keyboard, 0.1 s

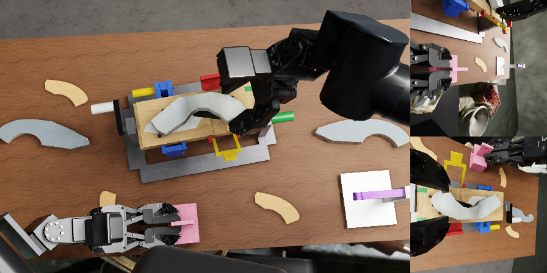R 43 910 239, -49 86 -14, -20 5 98, 55. L -59 969 27, 82 57 8, 10 0 -100, 7. Camera 1266, 0 98 20, 100 0 0

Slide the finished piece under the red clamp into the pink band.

R> r6 w1 i1 x15 L> x4
